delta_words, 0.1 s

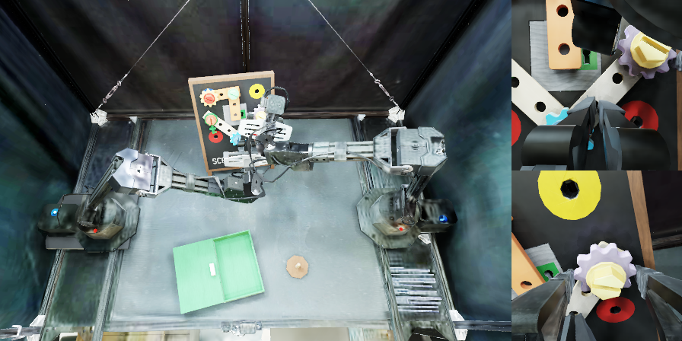R 16 741 556, -12 44 89, 97 25 0, 54. L -28 784 528, -9 7 99, 100 2 9, 0. Camera 962, 0 90 44, 100 0 0

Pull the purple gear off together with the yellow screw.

R right 2 up 1 near 1 tipaway 0 close 41 L left 3 down 2 away 3 ccw 1
